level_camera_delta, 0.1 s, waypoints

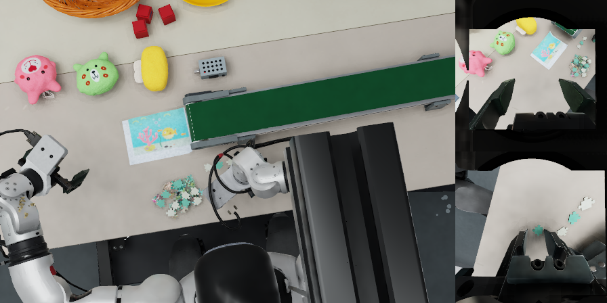R 36 1226 135, 1 100 -1, -62 1 78, 29. L -306 1085 157, 41 77 49, 77 -1 -64, 76. Camera 1240, 0 99 16, 100 0 0

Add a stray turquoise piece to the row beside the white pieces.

R498502502502501501501 L499499500500500500499
